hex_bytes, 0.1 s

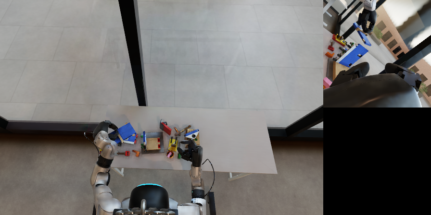R 106 920 260, -89 -3 45, 31 -76 56, 29, tips -20 70 129, -22 105 124, -51 43 53. L -211 925 331, 64 75 18, -43 16 89, 20, tips 19 69 125, 15 91 124, 47 33 51. Camera 1110, 1 89 45, 100 -2 0

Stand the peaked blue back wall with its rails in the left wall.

83F7F18567DE82F726BBC80080080080080080080080080077F7897A488784B894FFF800800800800800800800800800
